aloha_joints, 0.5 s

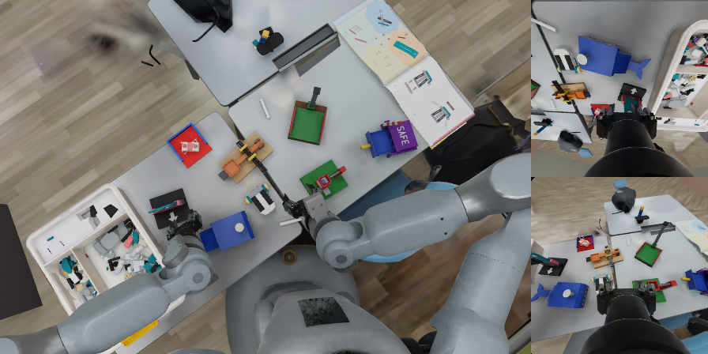R joints 29 56 -88 132 124 6 70, 361 -13 134, 51 17 -84, 32 -95 0, 66. L joints 134 10 -70 -142 54 19 68, 319 313 132, 45 22 -87, -51 86 -5, 51. Camera 257 85 1165, 14 -2 -99, -10 -100 0
[2.342, 0.170, -1.228, -2.470, 0.937, 0.329, 1.195, 0.51, 0.501, 0.986, -1.530, 2.303, 2.163, 0.100, 1.215, 0.65]

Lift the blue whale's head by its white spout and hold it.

[2.334, 0.424, -1.414, -2.391, 0.452, 0.353, 1.206, 0.45, 0.532, 1.000, -1.560, 2.303, 2.179, 0.124, 1.199, 0.65]
